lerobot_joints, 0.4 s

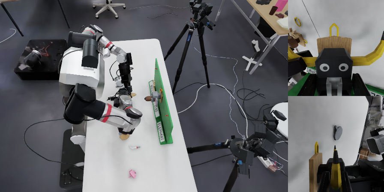R joints -72 -26 105 -94 25 14 -105, 176 154 130, -2 82 -58, -7 57 82, 16. L joints -8 65 -30 -109 85 43 -84, 215 210 127, 6 -58 -81, 32 78 -53, 56. Camera 231 -695 1285, 7 57 -82, 99 -13 0
{"right_j1.pos": -72.2, "right_j2.pos": -26.2, "right_j3.pos": 105.4, "right_j4.pos": -93.9, "right_j5.pos": 24.9, "right_j6.pos": 14.0, "right_j7.pos": -104.9, "right_grip.pos": 18, "left_j1.pos": -8.4, "left_j2.pos": 64.8, "left_j3.pos": -29.6, "left_j4.pos": -109.2, "left_j5.pos": 85.2, "left_j6.pos": 43.1, "left_j7.pos": -84.3, "left_grip.pos": 64}

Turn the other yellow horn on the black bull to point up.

{"right_j1.pos": -71.9, "right_j2.pos": -25.2, "right_j3.pos": 105.1, "right_j4.pos": -92.3, "right_j5.pos": 24.9, "right_j6.pos": 13.6, "right_j7.pos": -104.8, "right_grip.pos": 0, "left_j1.pos": -8.3, "left_j2.pos": 64.6, "left_j3.pos": -29.5, "left_j4.pos": -109.2, "left_j5.pos": 85.6, "left_j6.pos": 43.2, "left_j7.pos": -83.9, "left_grip.pos": 17}
